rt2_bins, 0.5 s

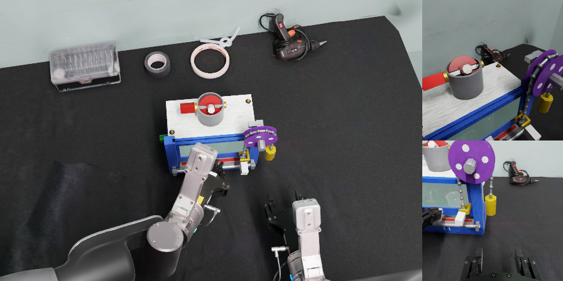R 396 -130 107, 94 1 -34, 0 -100 -1, 46. L 488 -3 100, 76 -49 -43, -54 -84 0, 0. Camera 88 58 1110, 41 -6 -91, -14 -99 0

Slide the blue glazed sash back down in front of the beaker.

0 128 128 128 128 128 128 86 128 128 118 128 128 128 255
